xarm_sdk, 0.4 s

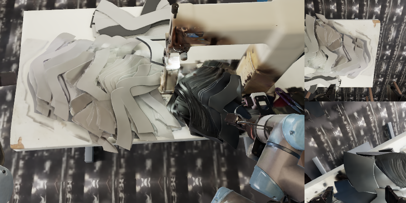R 333 -265 115, 33 11 -94, 39 89 24, 88. L 374 372 432, 48 2 -88, -1 100 1, 88. Camera 77 29 1011, 37 -2 -93, -4 -100 0
right.set_servo_cartesian([332.9, -265.3, 114.8, 165.5, 14.4, 152.6])
right.set_gripper_position(850)
left.set_servo_cartesian([373.5, 372.1, 432.2, 179.3, 28.5, -179.7])
left.set_gripper_position(850)

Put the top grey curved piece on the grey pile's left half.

right.set_servo_cartesian([305.6, -241.2, 72.6, 164.8, 11.5, 149.2])
